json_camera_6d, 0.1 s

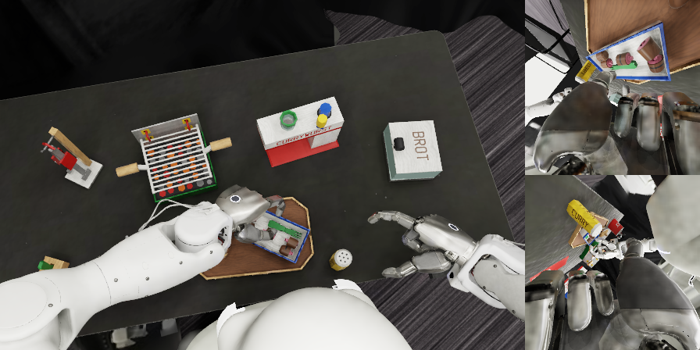R 237 146 932, -85 32 41, 20 93 -31, 91, tips -56 -50 201, -54 -157 200, -17 -80 100, 3 -81 94, 21 -87 83. L 28 103 1024, 48 38 79, 28 -92 27, 27, tips -35 84 197, -33 120 198, -12 79 100, 8 81 93, 26 87 83. Camera 1070, 0 -30 -95
{"right": {"position": [0.237, 0.146, 0.932], "rotation": [0.484, 0.186, 0.855, 0.198, 0.928, -0.315], "gripper": 0.091, "thumb": [-0.056, -0.050, 0.201], "index": [-0.054, -0.157, 0.200], "middle": [-0.017, -0.080, 0.100], "ring": [0.003, -0.081, 0.094], "little": [0.021, -0.087, 0.083]}, "left": {"position": [0.028, 0.103, 1.024], "rotation": [-0.828, -0.094, 0.553, 0.283, -0.921, 0.269], "gripper": 0.027, "thumb": [-0.035, 0.084, 0.197], "index": [-0.033, 0.120, 0.198], "middle": [-0.012, 0.079, 0.100], "ring": [0.008, 0.081, 0.093], "little": [0.026, 0.087, 0.083]}}

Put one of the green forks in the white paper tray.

{"right": {"position": [0.237, 0.145, 0.932], "rotation": [0.485, 0.187, 0.854, 0.198, 0.928, -0.316], "gripper": 0.093, "thumb": [-0.056, -0.050, 0.201], "index": [-0.053, -0.156, 0.200], "middle": [-0.017, -0.080, 0.100], "ring": [0.003, -0.081, 0.093], "little": [0.021, -0.087, 0.083]}, "left": {"position": [0.037, 0.092, 0.994], "rotation": [-0.828, -0.093, 0.553, 0.284, -0.920, 0.270], "gripper": 0.040, "thumb": [-0.037, 0.080, 0.199], "index": [-0.035, 0.125, 0.199], "middle": [-0.012, 0.080, 0.100], "ring": [0.008, 0.081, 0.093], "little": [0.026, 0.087, 0.083]}}
